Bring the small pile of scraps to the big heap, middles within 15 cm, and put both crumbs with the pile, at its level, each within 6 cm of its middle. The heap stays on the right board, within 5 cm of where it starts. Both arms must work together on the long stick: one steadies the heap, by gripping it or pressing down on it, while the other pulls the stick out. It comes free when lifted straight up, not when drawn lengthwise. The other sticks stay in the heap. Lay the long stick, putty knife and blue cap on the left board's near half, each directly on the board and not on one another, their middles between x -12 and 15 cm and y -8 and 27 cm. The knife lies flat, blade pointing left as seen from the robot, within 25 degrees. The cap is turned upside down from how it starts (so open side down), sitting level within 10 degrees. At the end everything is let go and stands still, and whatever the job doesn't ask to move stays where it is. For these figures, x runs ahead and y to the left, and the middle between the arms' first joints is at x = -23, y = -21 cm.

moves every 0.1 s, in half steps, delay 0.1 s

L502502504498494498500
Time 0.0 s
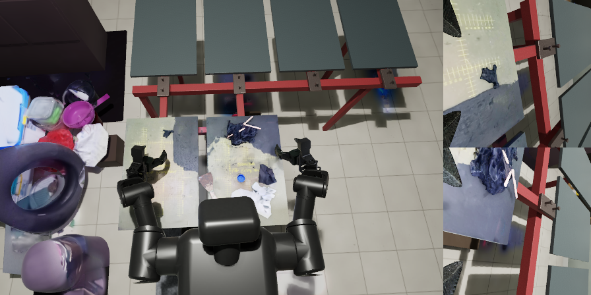C573 R579813359472559576594503533095e576772229 L419817350520559578597497477095e437774223

L501504508494488497500
L505506516492480495495e506502523
L510504525491472493495e513502531
L512508525487470493492
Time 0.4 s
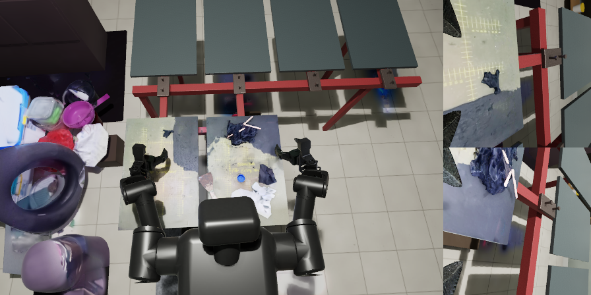C573 R579813359472559576594503533095e576772229 L418819352511563576599494490094e440775226

L515502529489470493494
L513502531489468493493
L513506529489468491495
L510508527489468493493
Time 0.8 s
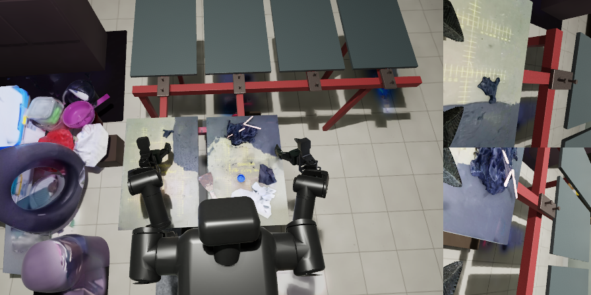C573 R579813359472559576594503533095e576772229 L420821356497570571598490515086e445775235

L508510525487468493495
L508510525487468493493
L504510524487466493495
L504512522487466491493
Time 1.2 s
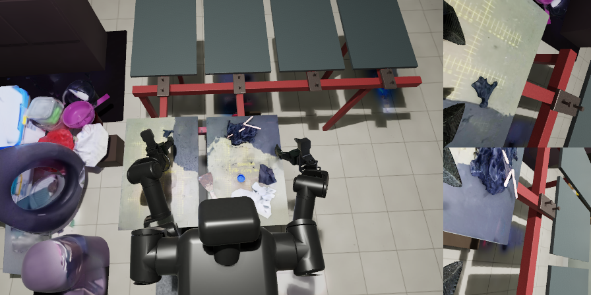C573 R579813359472559576594503533095e576772229 L422824361484578561591487539079e445773245

L504510524487468491495
L506510525487468493494
L508510527487468493495
L510512525487468493493
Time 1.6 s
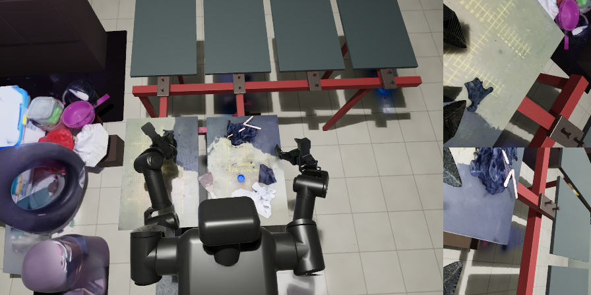C573 R579813359472559576594503533095e576772229 L422826364475584548577488562073e444770254

L510512525487468493495
L512512525487468493493
L512510525487470493495
L508504519492482495500
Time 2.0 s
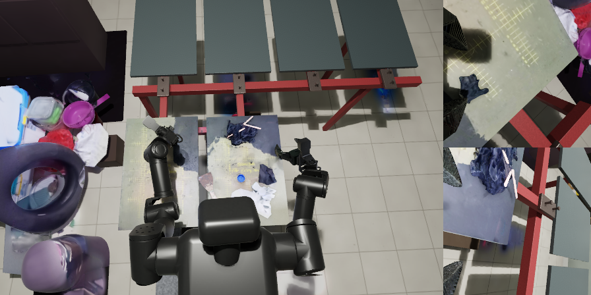C573 R579813359472559576594503533095e576772229 L423829368470590532559491580066e445766265

L507502517494486497495
L505506512492482495500e491476535
L509504515492482495500e490472539
L499502512494488499500
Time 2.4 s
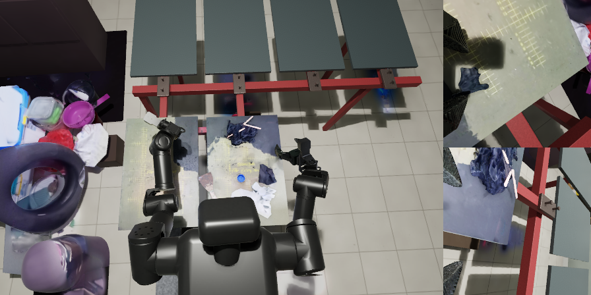C573 R579813359472559576594503533095e576772229 L425831371470592523548494588061e444761272

L503504512494488497500
L503504512492484497500
L505502512494486497500
L503498508498494498500e486484517
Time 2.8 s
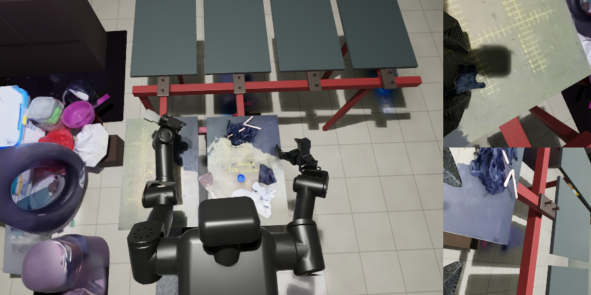C573 R579813359472559576594503533095e576772229 L425832373469594516538497592060e444756278

Le486494505
L492498499
hold
hold
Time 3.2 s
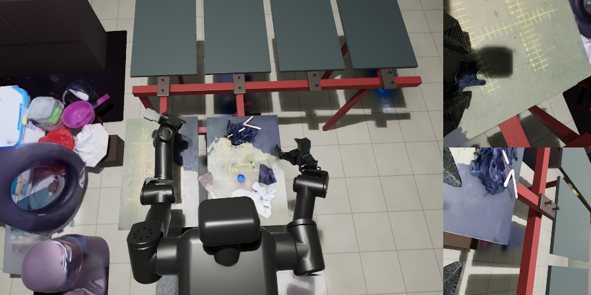C573 R579813359472559576594503533095e576772229 L425832374469594515537497593060e443755280

hold
hold
hold
hold
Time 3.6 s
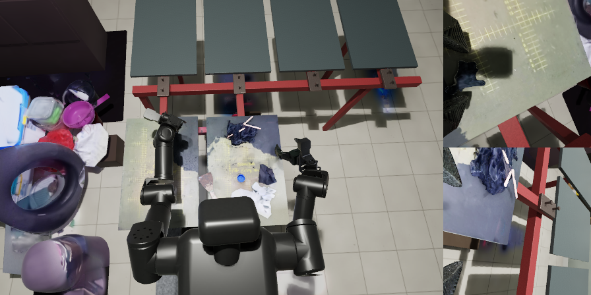C573 R579813359472559576594503533095e576772229 L425832374469594515537497593060e443755280

hold
L498506502
L498512502
L496510502
L496508502
L496510504498500502500e483488511
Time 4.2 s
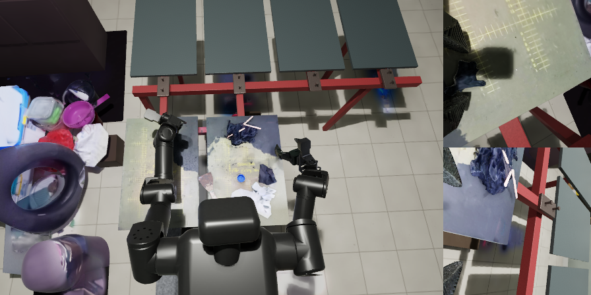C573 R579813359472559576594503533095e576772229 L425834374470594514537498593060e443754281

L498508502e481488510
L490508503
L498512502
L498510500
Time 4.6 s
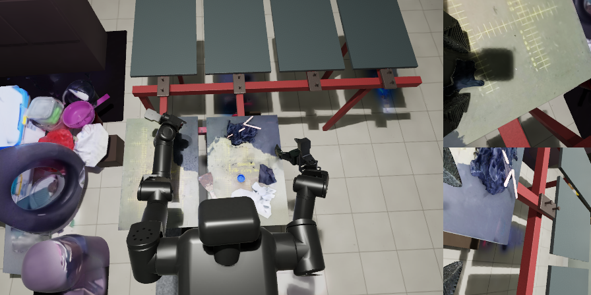C573 R579813359472559576594503533095e576772229 L425836374469594513537499593060e441752283

L500506502
L500506502
L500508502e488496501
L502508500e486496501
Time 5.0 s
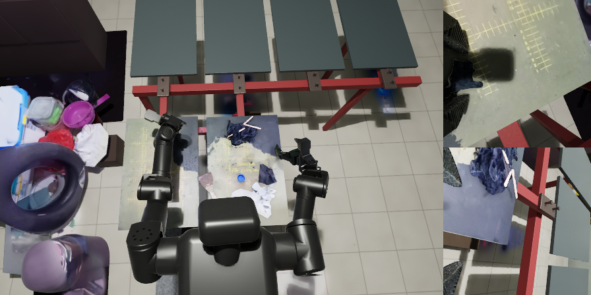C573 R579813359472559576594503533095e576772229 L425838374469594513537499593060e441751283

L500500500500500500500
L500500500500500500500
hold
hold
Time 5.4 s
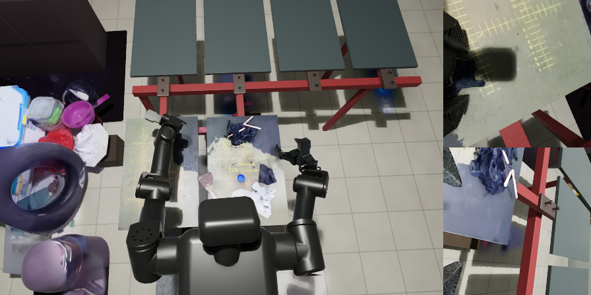C573 R579813359472559576594503533095e576772229 L425838374470594513537499593060e439751284

L498498500500500500495
L498496500500500500495
L498496500500500500492
L500498500500500500494
L502500500500500500491
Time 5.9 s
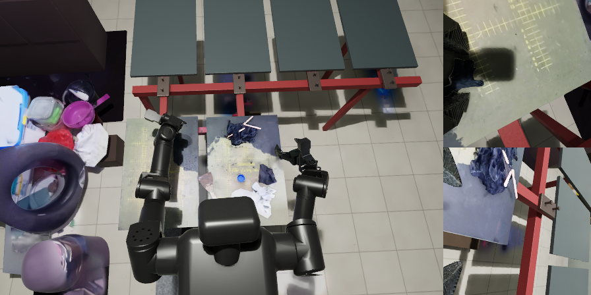C573 R579813359472559576594503533095e576772229 L425837374469594513537499593055e439751284

L502498500500500500493
L502500500500500500478
L502502500500500500481e486496501
L502502500500500500486e484496501
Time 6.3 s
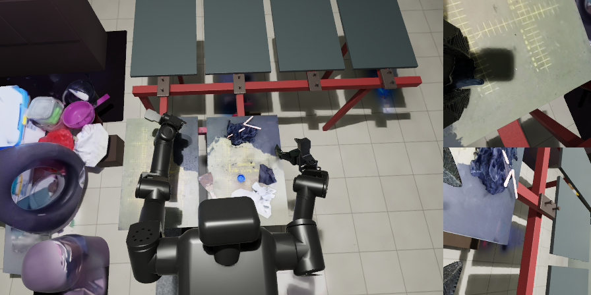C573 R579813359472559576594503533095e576772229 L425837375470594513536498593043e439751284

L494504497500502504488
L500504496500500500488
L500502496500500498488
L502478496
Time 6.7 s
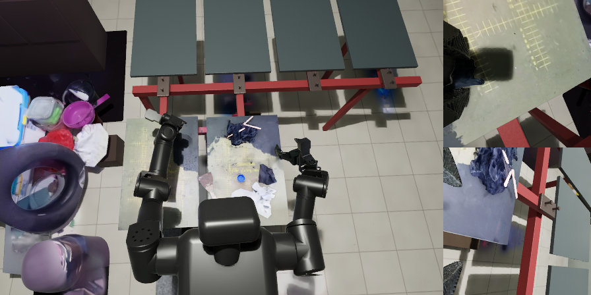C573 R579813359472559576594503533095e576772229 L425837375468594514537498593042e437750284

L502454498
L500462504
L501484506
hold
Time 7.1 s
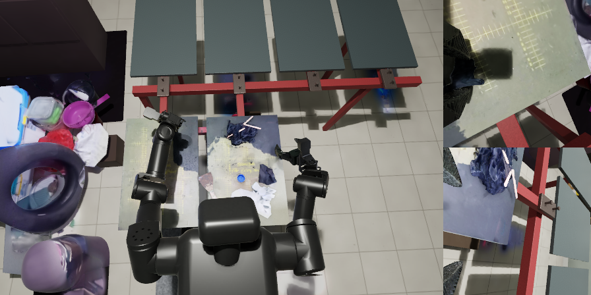C573 R579813359472559576594503533095e576772229 L425831374469594514537498593042e435752282

hold
hold
hold
hold
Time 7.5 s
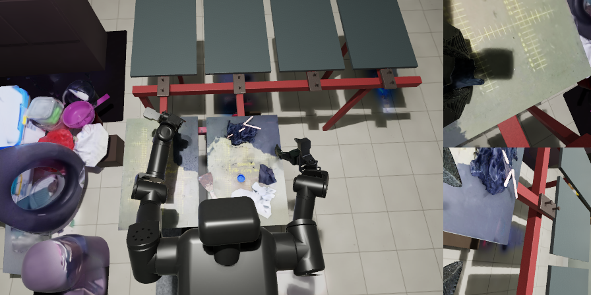C573 R579813359472559576594503533095e576772229 L425831374469594514537499593042e435752282

hold
hold
hold
L517496493500506500490
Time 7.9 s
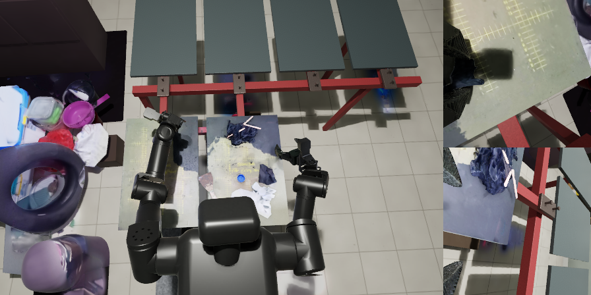C573 R579813359472559576594503533095e576772229 L425831374469594514537499593042e435752281

L535496487500512500490
L556502477500522500490
L567506472500528502490
L561504473502524502490
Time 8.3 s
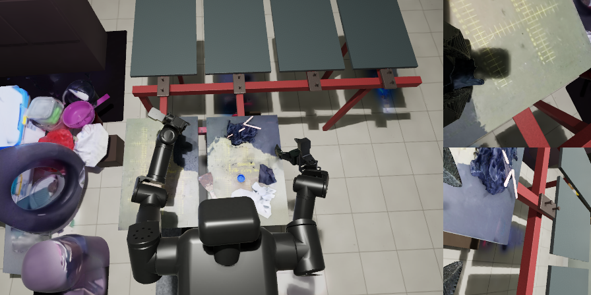C573 R579813359472559576594503533095e576772229 L433830372471594518547498588042e434755278

L561504471502524500490e484518473
L565502470500528500490e480514474
L563502471500528504490
L567502472502528502490
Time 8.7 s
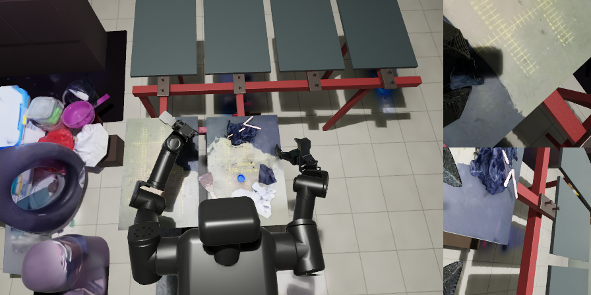C573 R579813359472559576594503533095e576772229 L445830367474594524562498579042e432759272

L569502470502528500490
L565502472500526500490
L565502474500528502490e491502493
L569500472502530502490e490500495
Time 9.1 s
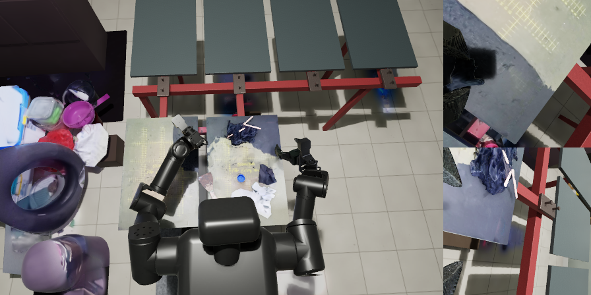C573 R579813359472559576594503533095e576772229 L458829362478593529576497565042e432762269

L562498475502528502490
L566498476502526500490
L569502472500528500490
L567502472500528500490
